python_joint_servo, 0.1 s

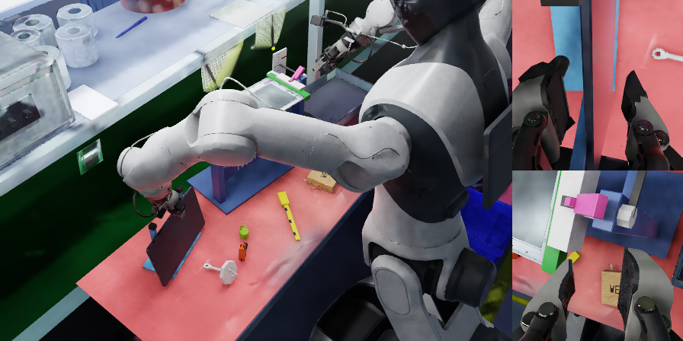R joints -127 20 139 -127 46 32 27, 421 -161 350, 52 46 -72, 21 -88 -42, 34. L joints -44 -42 85 -79 24 -44 6, 424 427 172, 12 -29 -95, -93 -37 0, 38. Camera -311 890 1140, 49 -52 -69, -73 -69 0
right.servo_j([-2.218, 0.356, 2.433, -2.225, 0.802, 0.554, 0.475])
right.gripper.move(0.034)
left.servo_j([-0.772, -0.731, 1.491, -1.387, 0.418, -0.770, 0.106])
left.gripper.move(0.038)

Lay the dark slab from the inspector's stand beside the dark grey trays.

right.servo_j([-2.225, 0.287, 2.415, -2.275, 0.793, 0.547, 0.451])
left.servo_j([-0.741, -0.763, 1.510, -1.376, 0.413, -0.744, 0.146])
